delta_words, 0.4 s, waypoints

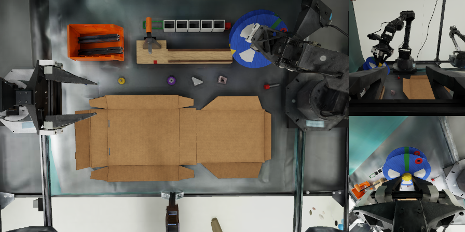R 245 702 170, -12 93 34, 85 28 -45, 30. L -172 536 18, 100 -1 -2, -2 0 -100, 54. Camera 864, 1 100 -3, 100 -1 0

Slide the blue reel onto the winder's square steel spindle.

R left 63 up 19 near 14 tipaway 11 ccw 5 tipright 3 close 30 L right 0
